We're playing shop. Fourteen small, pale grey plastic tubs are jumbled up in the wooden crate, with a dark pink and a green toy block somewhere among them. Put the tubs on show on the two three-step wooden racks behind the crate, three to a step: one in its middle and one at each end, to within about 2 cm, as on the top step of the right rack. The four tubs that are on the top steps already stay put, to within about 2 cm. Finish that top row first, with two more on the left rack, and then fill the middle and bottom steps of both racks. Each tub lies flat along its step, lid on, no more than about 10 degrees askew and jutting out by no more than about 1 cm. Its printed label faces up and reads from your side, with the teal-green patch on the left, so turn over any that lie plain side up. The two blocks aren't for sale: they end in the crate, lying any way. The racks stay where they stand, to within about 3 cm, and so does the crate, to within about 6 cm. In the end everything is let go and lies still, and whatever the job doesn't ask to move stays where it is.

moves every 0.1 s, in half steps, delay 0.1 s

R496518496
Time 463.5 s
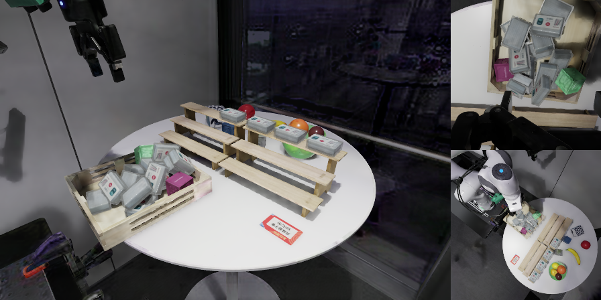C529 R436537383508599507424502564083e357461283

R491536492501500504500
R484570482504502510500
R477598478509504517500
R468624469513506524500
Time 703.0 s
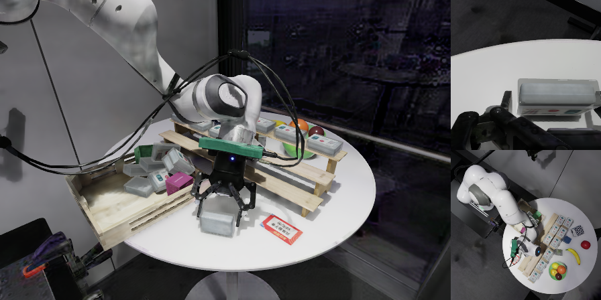C529 R493610349478575437404494526083e417489353

R532498489484496490500
R530498490486496492500
R524502492487498493500
R517504497491498495500
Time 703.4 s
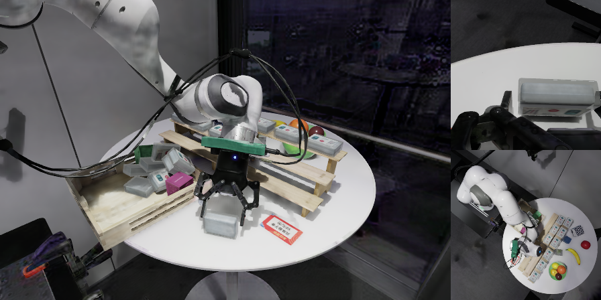C529 R495609348481572434403497526083e418490354

R510506498
R504502499
hold
R497496500
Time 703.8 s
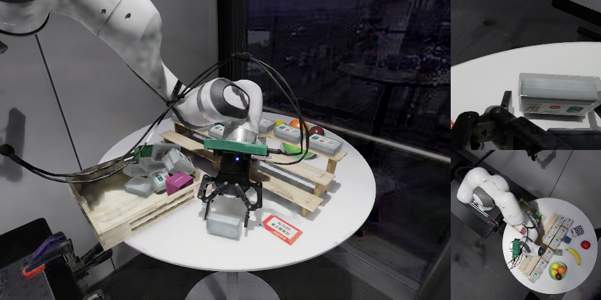C529 R497610348483570431403500525083e418493355

R497496500
R496496501
R496496501
R496496501
R496496501
R496496501
R496496501
R496496501501502501460
R494498500501502501460
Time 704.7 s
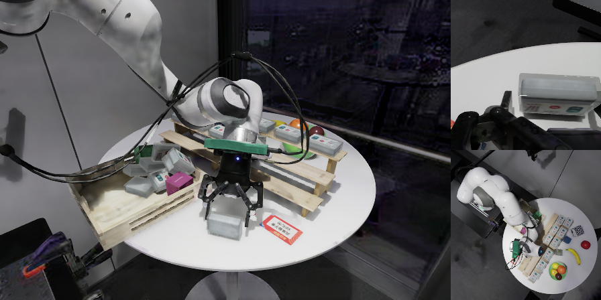C529 R497610348483570431403501525083e418493355

R494500500501502501460
R496502499501500501460
R496502499501500501460
R496502499501500501460
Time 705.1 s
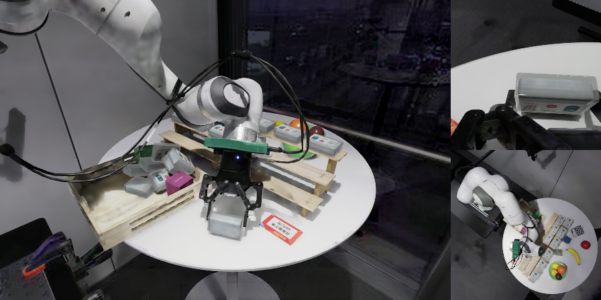C529 R497609348483570431403501525076e418493355

R496502499
R496502499
R496502499
hold
R499482501
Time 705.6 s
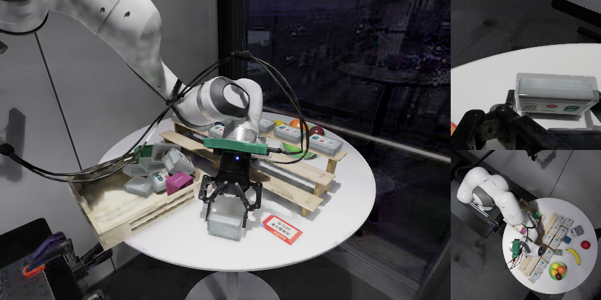C529 R497610348482570431403500525076e418492355

R500462503
R506440517508500494490
R512424531514502488490
R515416553521500470490
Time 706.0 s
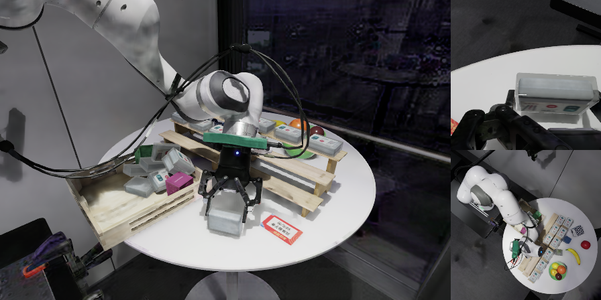C529 R498604350483573434403501526076e416488353

R515414570526502453490
R513428585528500433490
R507444590530498423490
R503460592534498419490
